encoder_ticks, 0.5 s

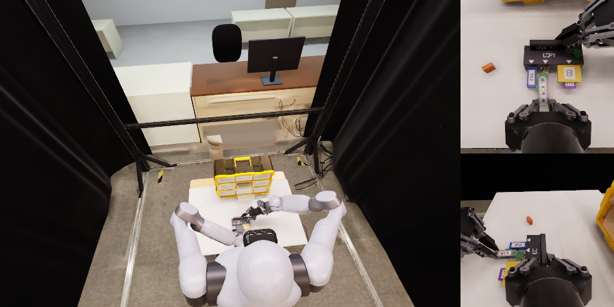R joints 14 52 -95 84 57 10 -28, 415 -8 48, 2 76 -65, 100 -2 0, 13. L joints -7 -72 95 -113 -125 -29 -75, 302 20 17, 41 1 -91, 1 -100 -1, 18. Camera -80 74 1383, 63 -3 -78, -9 -100 -3
2210,2637,962,2999,2697,2160,1732,13,1974,1234,3128,760,624,1716,1196,18

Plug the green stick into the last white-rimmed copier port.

2210,2637,962,2999,2697,2160,1731,3,1973,1230,3128,754,632,1709,1191,3
